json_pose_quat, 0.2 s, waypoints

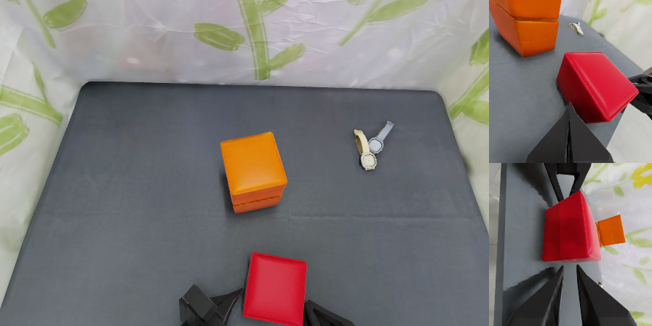R 315 -136 36, 78 53 -34, 48 -14 87, 21. L 343 -7 32, 54 -69 -48, -62 -71 33, 0. Base. Camera 389 -19 552, 38 -2 -92, -4 -100 1
{"right": {"position": [0.315, -0.136, 0.036], "rotation": [0.164, 0.518, 0.634, 0.550], "gripper": 0.021}, "left": {"position": [0.343, -0.007, 0.032], "rotation": [0.308, 0.830, -0.222, 0.409], "gripper": 0.000}, "base": [0.000, 0.000, 0.000]}

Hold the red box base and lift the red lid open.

{"right": {"position": [0.318, -0.129, 0.033], "rotation": [0.174, 0.521, 0.632, 0.546]}, "left": {"position": [0.345, -0.012, 0.029], "rotation": [0.296, 0.832, -0.221, 0.414]}}
